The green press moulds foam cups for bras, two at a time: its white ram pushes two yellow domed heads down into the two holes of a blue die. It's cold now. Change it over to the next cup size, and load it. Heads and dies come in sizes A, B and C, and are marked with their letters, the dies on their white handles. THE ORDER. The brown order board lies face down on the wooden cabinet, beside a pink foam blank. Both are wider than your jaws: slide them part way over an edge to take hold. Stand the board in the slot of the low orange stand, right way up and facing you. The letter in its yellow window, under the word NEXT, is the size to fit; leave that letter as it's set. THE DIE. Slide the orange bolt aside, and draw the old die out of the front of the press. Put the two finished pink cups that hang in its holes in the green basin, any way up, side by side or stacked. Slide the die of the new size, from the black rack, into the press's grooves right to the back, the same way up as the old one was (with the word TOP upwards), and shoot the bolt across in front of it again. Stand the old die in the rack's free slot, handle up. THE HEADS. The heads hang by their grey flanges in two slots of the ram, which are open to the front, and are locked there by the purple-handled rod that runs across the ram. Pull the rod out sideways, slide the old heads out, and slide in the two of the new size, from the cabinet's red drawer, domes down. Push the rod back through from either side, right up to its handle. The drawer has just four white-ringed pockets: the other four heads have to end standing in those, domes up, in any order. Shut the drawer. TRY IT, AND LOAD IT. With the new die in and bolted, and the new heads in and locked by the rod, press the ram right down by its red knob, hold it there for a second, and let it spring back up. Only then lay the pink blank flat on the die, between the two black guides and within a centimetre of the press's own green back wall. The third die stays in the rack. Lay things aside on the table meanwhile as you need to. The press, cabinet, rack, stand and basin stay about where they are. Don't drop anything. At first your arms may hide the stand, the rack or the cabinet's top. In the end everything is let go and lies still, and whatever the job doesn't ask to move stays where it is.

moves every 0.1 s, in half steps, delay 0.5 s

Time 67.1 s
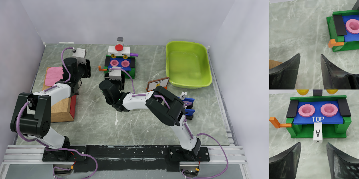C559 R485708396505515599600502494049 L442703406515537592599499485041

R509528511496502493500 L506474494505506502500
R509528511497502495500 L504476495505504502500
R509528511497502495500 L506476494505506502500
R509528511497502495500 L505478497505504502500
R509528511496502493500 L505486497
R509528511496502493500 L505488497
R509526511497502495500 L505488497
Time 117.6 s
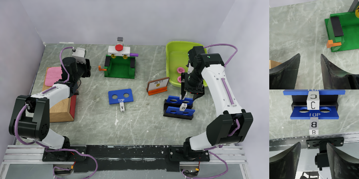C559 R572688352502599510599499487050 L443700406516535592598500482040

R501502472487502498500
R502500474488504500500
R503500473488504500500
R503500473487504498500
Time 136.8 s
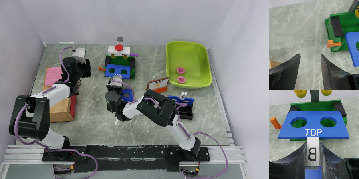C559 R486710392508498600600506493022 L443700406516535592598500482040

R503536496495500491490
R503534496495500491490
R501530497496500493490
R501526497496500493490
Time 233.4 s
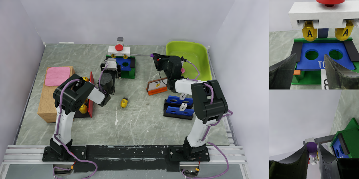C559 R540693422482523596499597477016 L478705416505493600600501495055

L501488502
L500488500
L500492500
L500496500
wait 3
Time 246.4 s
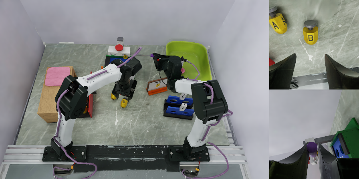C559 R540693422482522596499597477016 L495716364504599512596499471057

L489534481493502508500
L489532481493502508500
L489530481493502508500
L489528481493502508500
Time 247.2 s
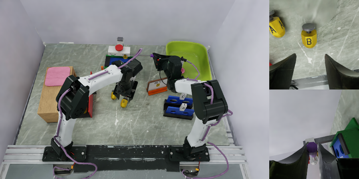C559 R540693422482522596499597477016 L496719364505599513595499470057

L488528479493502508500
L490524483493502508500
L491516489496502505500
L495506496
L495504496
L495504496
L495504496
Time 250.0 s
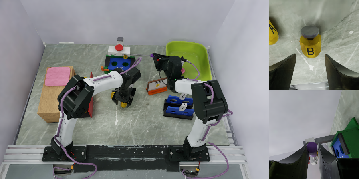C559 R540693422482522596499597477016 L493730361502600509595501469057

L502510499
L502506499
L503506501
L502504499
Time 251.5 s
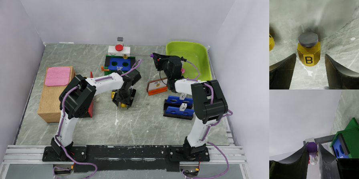C559 R540693422482522596499597477016 L494734361502600510596501471057

L500496500500500500460
L500492500500500500460
L500472500503500501460
L500454500506500499467
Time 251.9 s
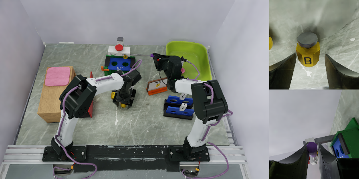C559 R540693422482522596499597477016 L494734361502600509596501472057

L499426503511500499466
L498400505516500496466
L494380517526498493490
L492370532537496489490
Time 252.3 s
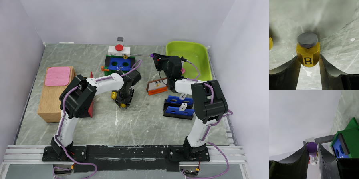C559 R540693422482522596499597477016 L494734361502600509596501472035

L485382547548492487490
L475402555553490489490
L467424560559488490490
L466434567561488491490
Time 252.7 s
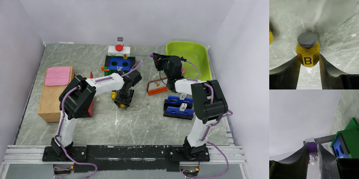C559 R540693422482522596499597477016 L493731359500600510596502472035

L471430576567486488490
L476420584572486485490
L475414591575486483490
L474410594575486483490
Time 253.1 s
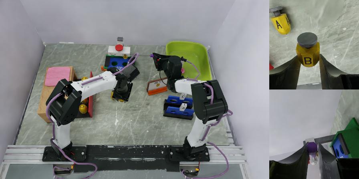C559 R540693422482522596499597477016 L491718363505595530597503475035

L471408596575486483490
L470404599578486484490
L471400596578486484490
L471394596580484483490
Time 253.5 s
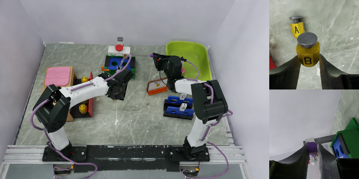C559 R540693422482522596499597477016 L486715367505587548598505480035

L474392594579486481490
L477392591577486482490
L484400587573488483490
L489404584569490485490
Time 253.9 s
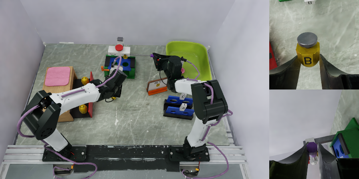C559 R540693422482522596499597477016 L481712375507572569599505485035

L496414580563492486490
L496430575558492489490
L496442571554492491490
L496444566554494491490
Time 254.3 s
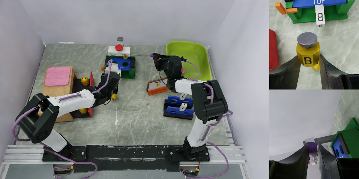C559 R540693422482522596499597477016 L478709384506552585599505490035

L495440565553494489490
L494436563555494488490
L495432562554494486490
L495432560554496486490
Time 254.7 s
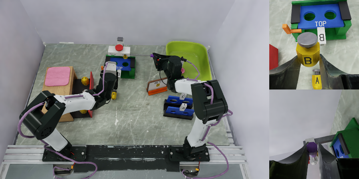C559 R540693422482522596499597477016 L478706392507533594600503491035

L495426557552496487490
L500418557553496484490
L506404561551498481490
L514390563552500478490
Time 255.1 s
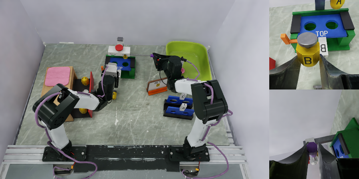C559 R540693422482522596499597477016 L478709399507519598600504492035

L514386558547500478490
L510392551543500478490
L507408537534502483490
L504420528527502487490
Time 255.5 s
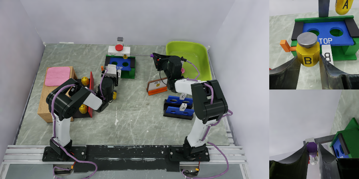C559 R540693422482522596499597477016 L477711405505507600600505495035

L500442521519502494490
L498456517514502497490
L498460517514502497490
L498468517511502499490
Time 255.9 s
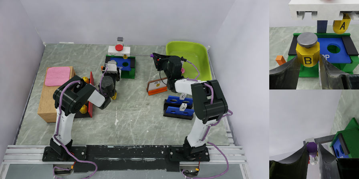C559 R540693422482522596499597477016 L479706412504494600600499496035

L497472515509502500490
L497474515509502500490
L497476515507502501490
L497480515505502502490
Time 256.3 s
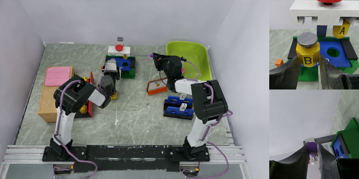C559 R540693422482522596499597477016 L479705413504493600600498496035

L499476514507502501490
L499474514507502501490
L498474513509502500490
L499472514509502500490
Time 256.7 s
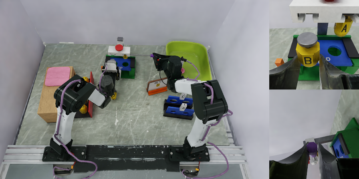C559 R540693422482522596499597477016 L478707413504494600600499496035

L498470513509500500490
L498468513511500499490
L499464514511500499490
L499462514512500498490
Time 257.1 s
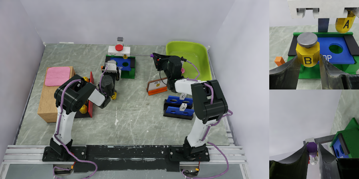C559 R540693422482522596499597477016 L478709413504496600600500496035

L499462514512500498490
L499462514512500498490
L499460514512500498490
L499458514512500498490
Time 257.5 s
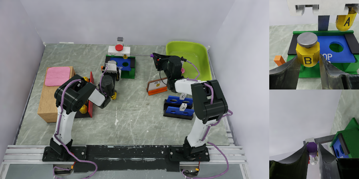C559 R540693422482522596499597477016 L478710413505497600600501495035

L501460513512500498490
L501460513511502496490
L502460512511502496490
L502460512511502496490
L500500500500500500490
hold
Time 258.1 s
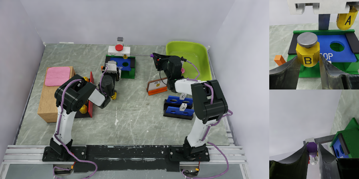C559 R540693422482522596499597477016 L478710414504497600600501496035

hold
L500496500
L500490500
L500478504507500496490
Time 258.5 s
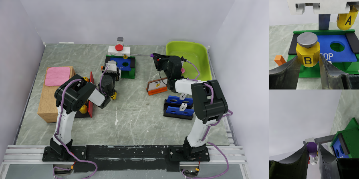C559 R540693422482522596499597477016 L478710414505497600600502495035

L501458511513500495490
L501448513515500494490
L502448512515500494490
L502448512515500494490
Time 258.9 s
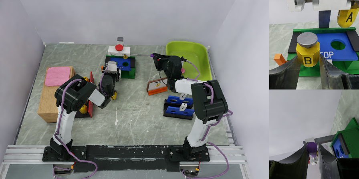C559 R540693422482522596499597477016 L478711414505499600600503495035

L502448512515500494490
L502448512515500494490
L502448512515500494490
L502450512515500494490
L500458509512500493490
L500468504509500495490
L500478500505502497490
L500480500
L500480500
L500480500
L500480500
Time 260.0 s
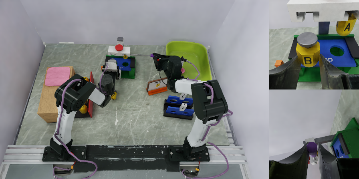C559 R540693422482522596499597477016 L478708415504495600600501496035

L500480500
L500482500
L500488500
L500496500
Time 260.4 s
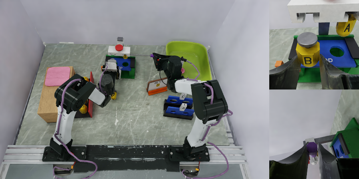C559 R540693422482522596499597477016 L478708415504494600600501496035

hold
hold
L500498500
L501498502
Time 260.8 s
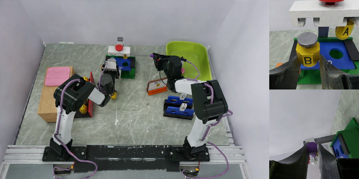C559 R540693422482522596499597477016 L478706415505493600600500495035

L501496506
L501496511
L502496512
L505498513
L505504509499498503490
L504510507
L502514503
L501516502
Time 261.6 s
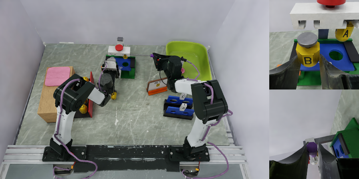C559 R540693422482522596499597477016 L478705416505492600600500495035

L501516502495500503490
L502512503
L502510503
L502506503
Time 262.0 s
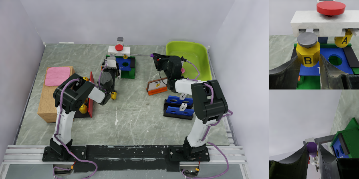C559 R540693422482522596499597477016 L478702417505489599600499495035

L502506503495500503490
L502506503495500503490
L501504502495500503490
L501504502
L501504502
L501506502
L501508502495500503490
L501506502
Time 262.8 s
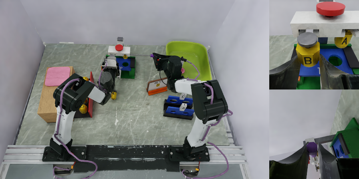C559 R540693422482522596499597477016 L478702418505490599600500495035

L501504502
hold
hold
hold
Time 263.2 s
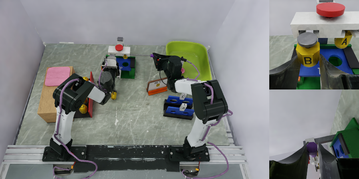C559 R540693422482522596499597477016 L478702418505490599600500495035

hold
hold
L501498502
hold
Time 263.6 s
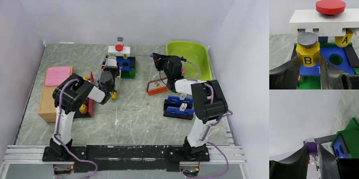C559 R540693422482522596499597477016 L478703418505492600600501495035

L501500506
L500500509
L501502511
L501506511
L501506511
L502506508
L501506506
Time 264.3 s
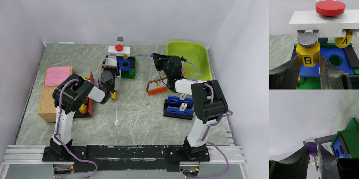C559 R540693422482522596499597477016 L479702418505491600600501495035

L501504506
L500504504
L502504503
L502504503
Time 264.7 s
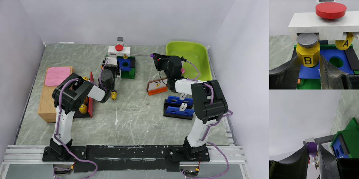C559 R540693422482522596499597477016 L479702420505492600600501495035

L502504503
L502504503
L502504503
L502504503
L502504503
L502504503
L501504502
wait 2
L497502499
L497502499
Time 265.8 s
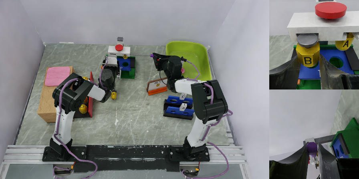C559 R540693422482522596499597477016 L479702420505492600600501495035

L497504499
L499502498
L498502501
L499502503
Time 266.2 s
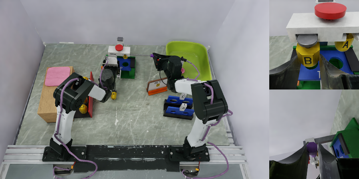C559 R540693422482522596499597477016 L479702420505492600600501495035

L499502510
L500502516
L499502523
L500502525
L502502520
L503502517
L503502517
L503502519
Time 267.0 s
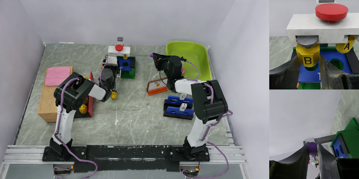C559 R540693422482522596499597477016 L479702422504491599600501496035

L504502520
L502500520
L503502514
L504502511
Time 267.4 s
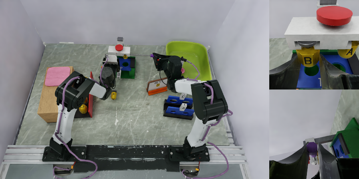C559 R540693422482522596499597477016 L479702425504490599600500496035

L502502508
L503502505
hold
hold
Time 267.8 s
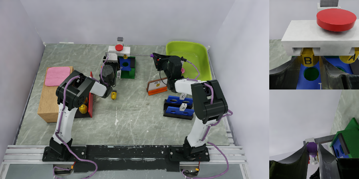C559 R540693422482522596499597477016 L479702428504490599600500496035

hold
hold
hold
hold
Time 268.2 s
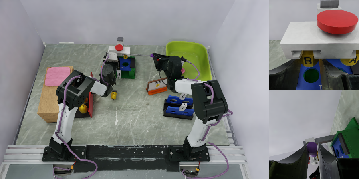C559 R540693422482522596499597477016 L479702429504490599600500496035

L502502499497502499519
L503502496498500501519
L500504488498500501518
L497512474
L496516459
L494518444
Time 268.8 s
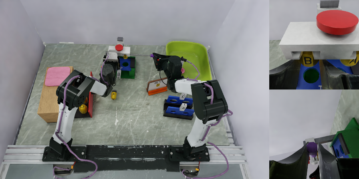C559 R540693422482522596499597477016 L479702429504491599600500496035

L489516426495498503500
L492506415
L491504405496496500500
L488508397494494501500
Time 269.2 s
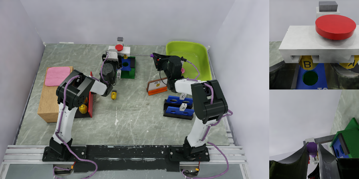C559 R540693422482522596499597477016 L479701429505490599600500495052

L486522393488494502500
L485536394483492503500
L484536413482492501500
L482546414479492503500
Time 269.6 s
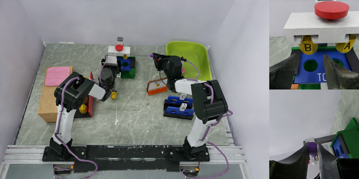C559 R540693422482522596499597477016 L479703421507491599600500493052

L480554410475492505500
L478564411473492508500
L482570405471492509500
L478576402469490510500
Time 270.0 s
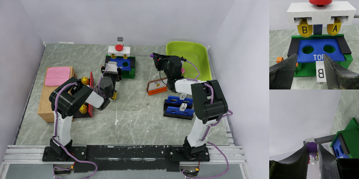C559 R540693422482522596499597477016 L481703407509494599600500491052

L475576409470490512500
L471576411472490511500
L466574418475490512500
L461574426476490514500
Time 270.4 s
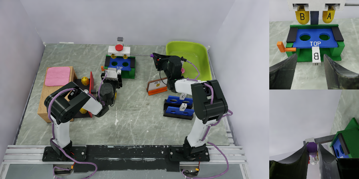C559 R540693422482522596499597477016 L482705396510501600599497490052

L463570434481490515500
L462564443484488513500
L460562449487488514500
L459560454490490515500
